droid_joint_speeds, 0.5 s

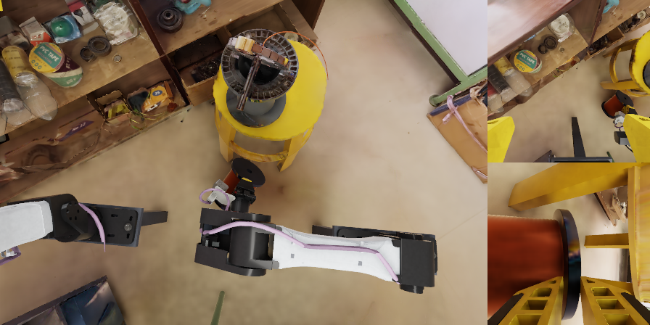R joints 89 178 82 3 57 20, 144 -4 200, 84 -5 -55, 51 -32 80, 14. L joints 13 78 97 -84 6 10, 273 355 785, 43 0 -90, 2 -100 1, 94. Camera 57 -12 1041, 18 2 -98, 9 -100 0

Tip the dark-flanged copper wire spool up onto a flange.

[0.24, 0.16, -0.32, 1.10, 0.08, -0.86, 1.00, 0.00, 0.00, 0.00, 0.00, 0.00, 0.00, 0.00]
